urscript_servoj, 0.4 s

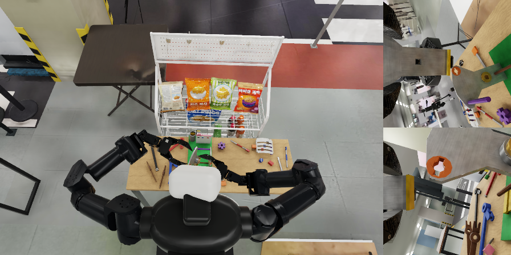R joints 99 -119 -43 -116 151 37 25, 347 -17 205, 45 89 -9, -87 40 -30, 52. L joints -51 60 -62 -111 -140 5 62, 340 21 273, -27 -88 -39, 87 -39 29, 72. Camera -112 20 1347, 50 -1 -86, 0 -100 1
servoj([1.7340, -2.0799, -0.7557, -2.0320, 2.6369, 0.6376, 0.4425]) # right
rq_move(113) # right
servoj([-0.8833, 1.0433, -1.0778, -1.9438, -2.4497, 0.0912, 1.0783]) # left
rq_move(59) # left

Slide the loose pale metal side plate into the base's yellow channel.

rq_move(225) # right
servoj([-0.8779, 1.0183, -1.0913, -1.9526, -2.4720, 0.0746, 1.0500]) # left
rq_move(61) # left
